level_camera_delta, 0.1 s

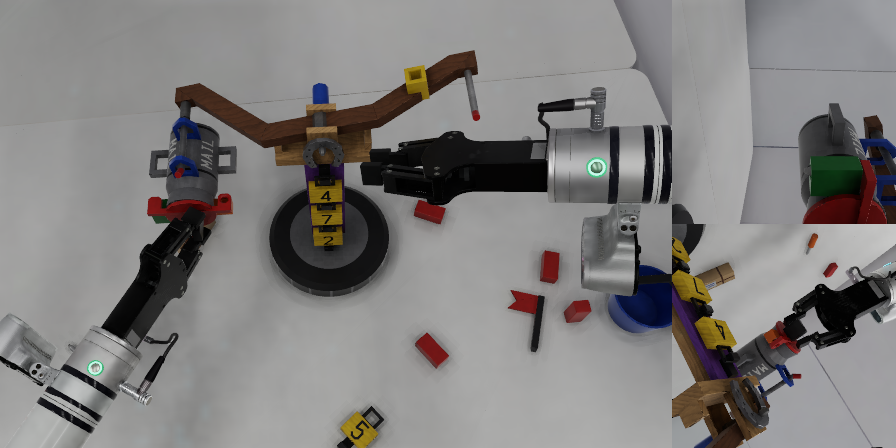R 39 463 297, -93 30 19, -32 -48 -82, 20. L -151 611 312, 45 0 89, -1 -100 1, 30. Camera 799, 0 89 46, 100 0 0

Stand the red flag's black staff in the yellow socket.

R543543498481506483495 L491500481500500500506
